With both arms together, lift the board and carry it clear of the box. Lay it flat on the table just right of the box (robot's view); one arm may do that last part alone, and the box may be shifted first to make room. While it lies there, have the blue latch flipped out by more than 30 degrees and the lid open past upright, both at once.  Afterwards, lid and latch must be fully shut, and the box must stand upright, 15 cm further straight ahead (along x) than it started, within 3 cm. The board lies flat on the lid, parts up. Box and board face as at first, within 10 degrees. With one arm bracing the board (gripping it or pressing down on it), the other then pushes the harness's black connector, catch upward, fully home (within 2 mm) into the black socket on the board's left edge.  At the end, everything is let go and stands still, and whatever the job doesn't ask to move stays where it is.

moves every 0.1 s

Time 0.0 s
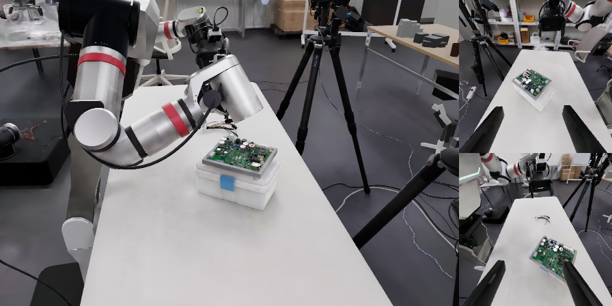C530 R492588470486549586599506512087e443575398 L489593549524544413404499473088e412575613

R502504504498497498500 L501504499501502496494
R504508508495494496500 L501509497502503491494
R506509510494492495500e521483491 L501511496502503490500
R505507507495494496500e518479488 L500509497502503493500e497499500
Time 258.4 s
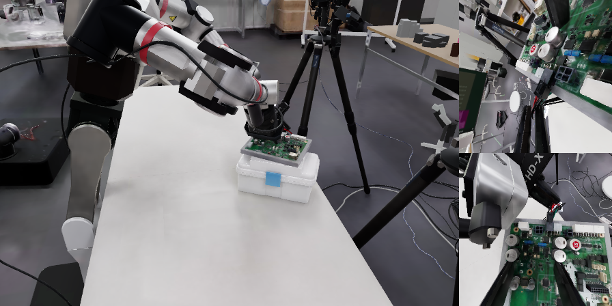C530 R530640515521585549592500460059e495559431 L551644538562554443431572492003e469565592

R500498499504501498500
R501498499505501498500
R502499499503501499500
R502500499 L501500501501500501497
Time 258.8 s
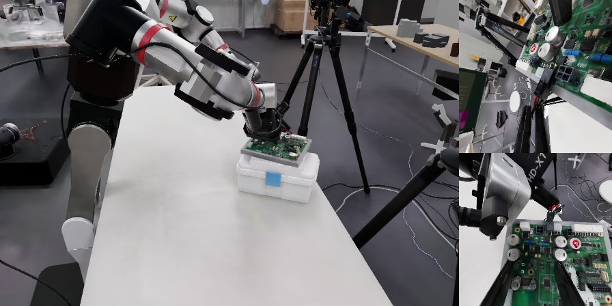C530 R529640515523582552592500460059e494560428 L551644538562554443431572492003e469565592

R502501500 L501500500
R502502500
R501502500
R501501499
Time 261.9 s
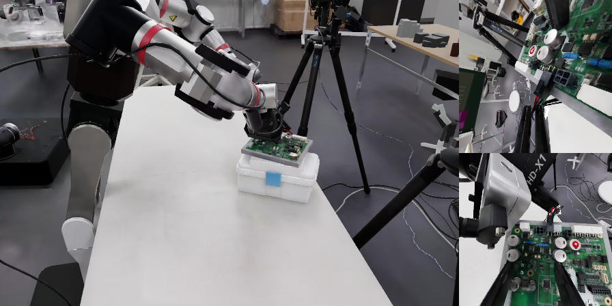C530 R530640515524582553591500460059e494560429 L551644538562555444430571493003e469565592

L496499492
L496499492
L496499492
L496499492
L497499492
L497499492
L497499492
L497499492
L497499492
L497499492
L497499492
L497499492
L496499491
L496499490498502500497
L496498488497502500497
L495498487497503500497
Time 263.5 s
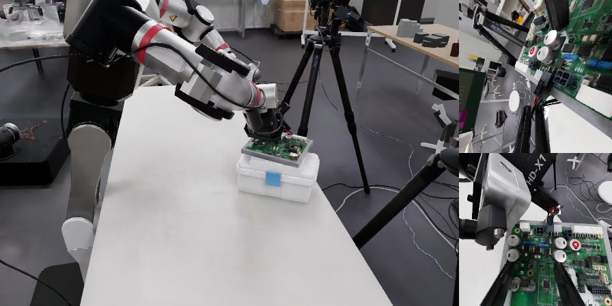C530 R530640515524582552591499460059e494560429 L551644537562555443430571493003e469565592

L496498488498503500497
L496498488498503500497
L496499489
L496499490
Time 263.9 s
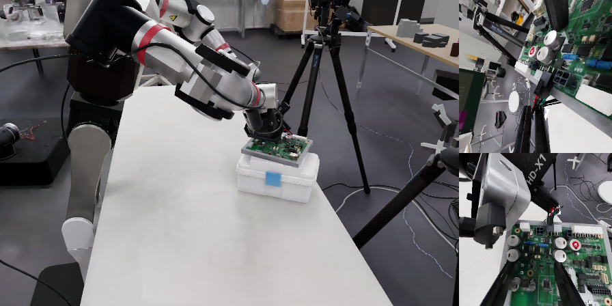C530 R530640515524582552591499460059e494560429 L551644537561555443430571493003e470564592

L497499491499501500497
L497499492
R499501500 L497499493
L497499493
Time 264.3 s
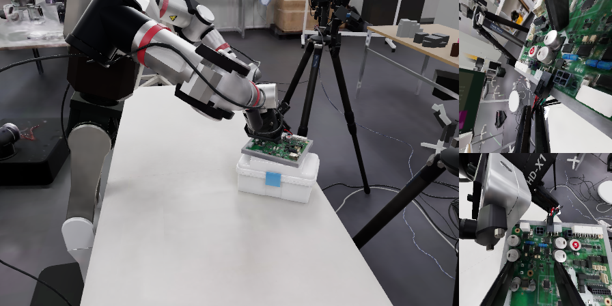C530 R530640515524582552591500459059e494560429 L551644537561555443430571493004e470564592

L497500494
L497500495
L498500496499501500497
L498500497
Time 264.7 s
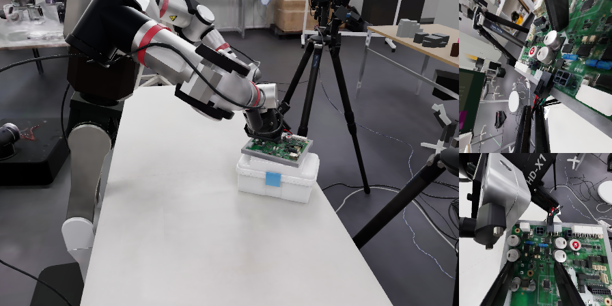C530 R530640515524582552591500459059e494560429 L551644537561555443430571493004e470564592

R499501499 L499501498500500500497
L499501498
L499500498
L498501498
L498501498
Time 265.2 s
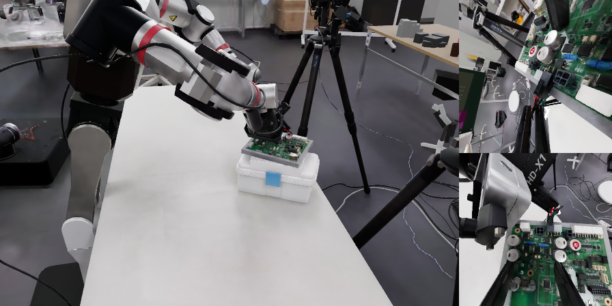C530 R530640515524582552591499459059e494560429 L551644537561555443430571493004e470564592

L498501498
L498501498
L498500499
L499500499
L499501499
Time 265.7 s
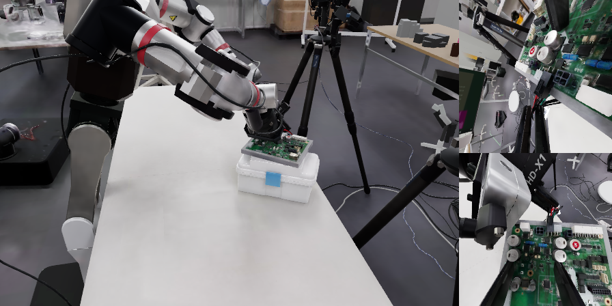C530 R530640515524582552591500459059e494560429 L551644537561555443430571493004e470565592

hold
hold
hold
L500501501
L500501502
